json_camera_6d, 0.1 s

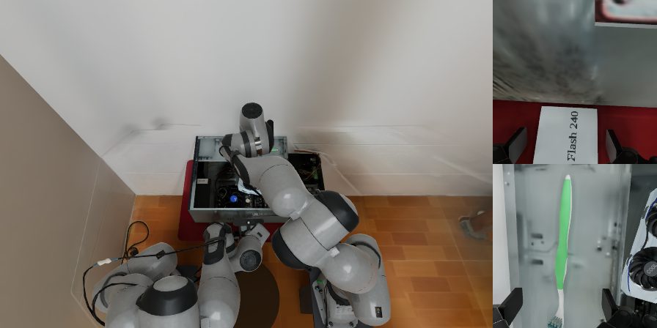R 17 -73 1225, 0 30 95, 0 95 -30, 89. L 7 301 1212, -1 -3 100, 100 -2 1, 89. Camera 1222, 0 -48 -88
{"right": {"position": [0.017, -0.073, 1.225], "rotation": [1.000, 0.002, -0.002, -0.003, 0.953, -0.303], "gripper": 0.089}, "left": {"position": [0.007, 0.301, 1.212], "rotation": [-0.021, -0.999, -0.032, 1.000, -0.022, 0.013], "gripper": 0.089}}

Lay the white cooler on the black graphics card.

{"right": {"position": [0.019, -0.077, 1.214], "rotation": [1.000, 0.004, -0.005, -0.005, 0.953, -0.302], "gripper": 0.090}, "left": {"position": [0.006, 0.301, 1.203], "rotation": [-0.015, -0.999, -0.029, 1.000, -0.015, 0.012], "gripper": 0.089}}
